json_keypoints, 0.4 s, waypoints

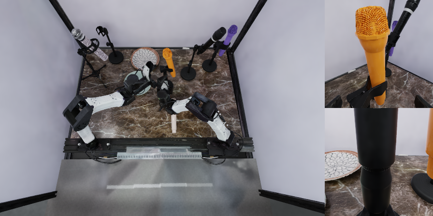R 411 -45 89, 99 -6 -10, -6 -100 6, 17. L 364 -11 269, 65 -76 1, -76 -64 12, 92. Camera -144 -14 1034, 35 -1 -94, -1 -100 1
{"right": {"points": [292.3, -37.6, 100.9, 412.5, -26.5, 87.8, 410.4, -63.7, 90.0]}, "left": {"points": [286.1, 80.2, 268.2, 321.5, -47.1, 276.1, 406.1, 24.6, 262.7]}}

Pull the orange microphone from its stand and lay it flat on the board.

{"right": {"points": [291.0, -33.9, 93.3, 411.0, -34.5, 84.4, 409.3, -54.4, 84.8]}, "left": {"points": [324.7, 32.2, 277.5, 360.7, -95.0, 285.9, 445.4, -22.2, 272.4]}}
